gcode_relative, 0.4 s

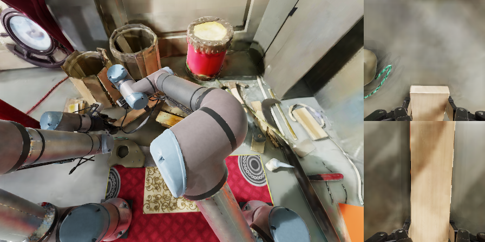R 549 236 12, 12 -13 -98, 74 67 0, 55. L 430 369 19, 37 -41 -84, 75 67 0, 55. Camera 76 7 764, 45 2 -89, 1 -100 -1

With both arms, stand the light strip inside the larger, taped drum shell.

T1 G91 G1 X4.7 Y-5.3 Z28.2 A0.0 B0.0 C0.1 S15.2
T2 G91 G1 X4.0 Y-5.7 Z29.0 A0.1 B0.0 C0.1 S14.4
